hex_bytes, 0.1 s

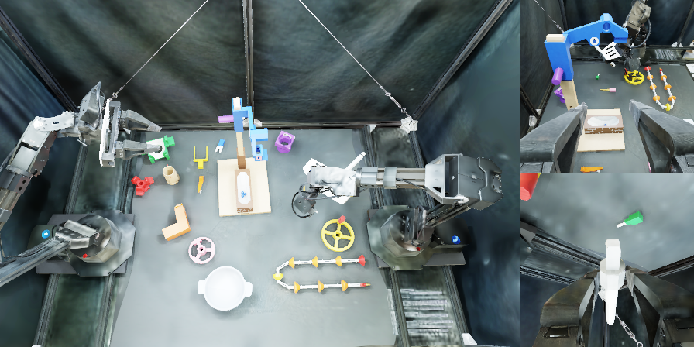R 242 915 404, 39 86 31, -67 3 74, 24. L -230 649 394, 96 27 7, 8 -3 -100, 42. Camera 1043, 1 90 43, 100 -2 0

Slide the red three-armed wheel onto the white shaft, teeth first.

7D48087B97E4769748CEF800800800800800800496
